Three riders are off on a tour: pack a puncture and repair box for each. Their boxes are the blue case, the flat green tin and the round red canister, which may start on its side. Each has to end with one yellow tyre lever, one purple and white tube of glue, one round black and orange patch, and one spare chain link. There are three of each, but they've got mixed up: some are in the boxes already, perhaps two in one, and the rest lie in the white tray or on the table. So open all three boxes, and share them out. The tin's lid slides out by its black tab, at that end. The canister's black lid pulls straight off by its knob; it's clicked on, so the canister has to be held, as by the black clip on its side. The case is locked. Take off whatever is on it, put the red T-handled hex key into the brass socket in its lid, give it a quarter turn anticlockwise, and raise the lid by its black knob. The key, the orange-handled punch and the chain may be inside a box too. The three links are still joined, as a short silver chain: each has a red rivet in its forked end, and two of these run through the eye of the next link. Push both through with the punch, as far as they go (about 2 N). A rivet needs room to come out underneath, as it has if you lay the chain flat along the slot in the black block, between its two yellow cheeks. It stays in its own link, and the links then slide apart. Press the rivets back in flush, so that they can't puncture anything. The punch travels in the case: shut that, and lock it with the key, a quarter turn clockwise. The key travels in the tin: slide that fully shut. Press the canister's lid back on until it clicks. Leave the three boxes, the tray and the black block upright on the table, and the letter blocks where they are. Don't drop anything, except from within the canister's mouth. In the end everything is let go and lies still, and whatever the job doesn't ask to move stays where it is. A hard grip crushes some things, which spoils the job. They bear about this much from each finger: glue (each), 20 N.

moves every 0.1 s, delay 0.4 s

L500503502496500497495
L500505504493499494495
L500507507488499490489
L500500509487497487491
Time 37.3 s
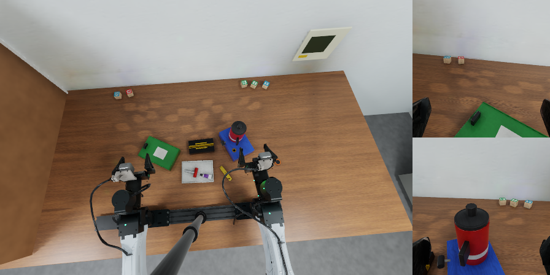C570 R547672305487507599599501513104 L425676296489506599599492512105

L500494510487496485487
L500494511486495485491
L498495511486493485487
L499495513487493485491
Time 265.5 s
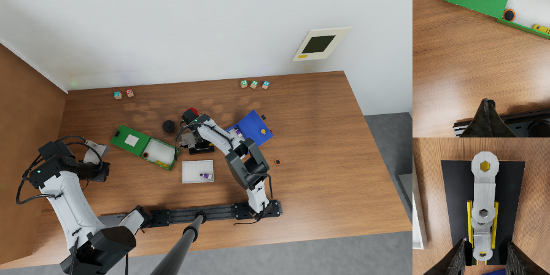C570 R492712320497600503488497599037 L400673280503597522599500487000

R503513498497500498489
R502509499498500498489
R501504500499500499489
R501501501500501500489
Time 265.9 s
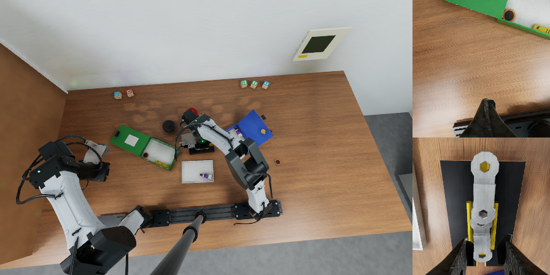C570 R492713320498600502488498599032 L400673280503597522599500487000

R500500501500501500490
R500499501500500500492
R500499501500500500495
R500499501500500500495
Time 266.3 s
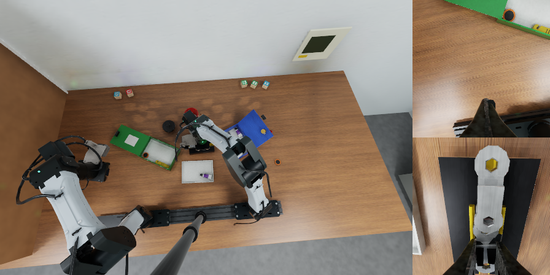C570 R493715319499600500488500599016 L400673280503597522599500487000

R500499501500500500504
hold
hold
hold
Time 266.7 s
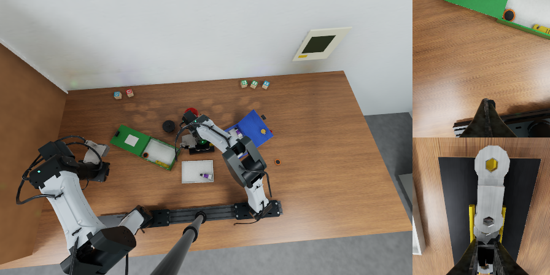C570 R493715319499600500488500599016 L400673280503597522599500487000

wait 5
R500500500500500501509
R501501500
R505502499
R508502498
R508502498
R511502498
R514502499
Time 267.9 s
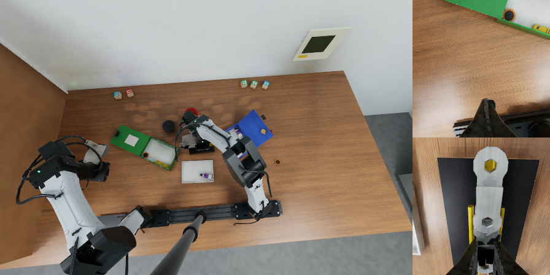C570 R493715319499600500487500599016 L400673280503597522599500487000

R517502499500502500500
R517502499
R517502499
R516502499500502498500
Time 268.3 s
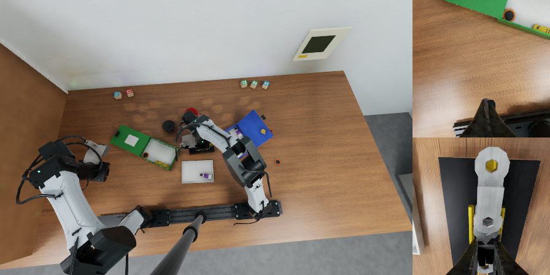C570 R493715319499600500486500599016 L400673280503597522599500487000

R515502499500502498500
R515502499500502498500
R512502499499502498500
R508502498
